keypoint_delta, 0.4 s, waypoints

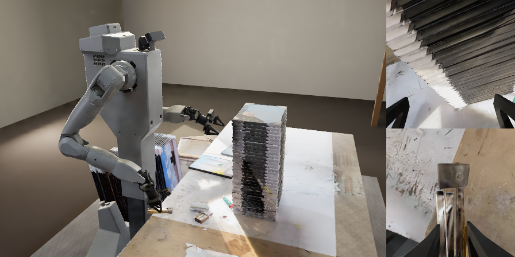R -183 1061 1609, 36 93 5, 2 5 -100, 27. L 166 723 1969, 87 38 -31, -44 34 -83, 90. Camera 1142, 0 34 94, 100 0 0

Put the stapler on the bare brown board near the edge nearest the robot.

R495504431506501446494498502 L500500500502498504498502496
